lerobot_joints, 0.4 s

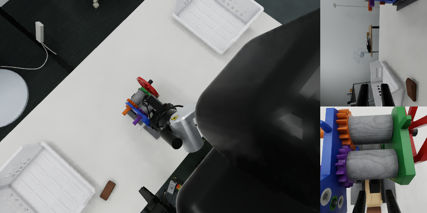R joints -36 -14 64 -111 12 98 -15, 256 1 144, 51 -2 -86, -1 -100 1, 32. L joints 12 52 -73 -100 -106 87 44, 100 263 183, 98 0 -17, -17 0 -98, 20. Camera 170 86 932, 13 -14 -98, -75 -66 0
{"right_j1.pos": -35.7, "right_j2.pos": -14.5, "right_j3.pos": 63.6, "right_j4.pos": -111.2, "right_j5.pos": 12.0, "right_j6.pos": 97.9, "right_j7.pos": -15.4, "right_grip.pos": 35, "left_j1.pos": 11.9, "left_j2.pos": 51.8, "left_j3.pos": -73.2, "left_j4.pos": -99.5, "left_j5.pos": -105.8, "left_j6.pos": 86.6, "left_j7.pos": 44.3, "left_grip.pos": 22}

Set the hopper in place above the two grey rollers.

{"right_j1.pos": -35.5, "right_j2.pos": -13.9, "right_j3.pos": 64.7, "right_j4.pos": -117.2, "right_j5.pos": 12.8, "right_j6.pos": 104.3, "right_j7.pos": -16.0, "right_grip.pos": 35, "left_j1.pos": 11.9, "left_j2.pos": 51.8, "left_j3.pos": -73.2, "left_j4.pos": -99.5, "left_j5.pos": -105.8, "left_j6.pos": 86.6, "left_j7.pos": 44.3, "left_grip.pos": 22}
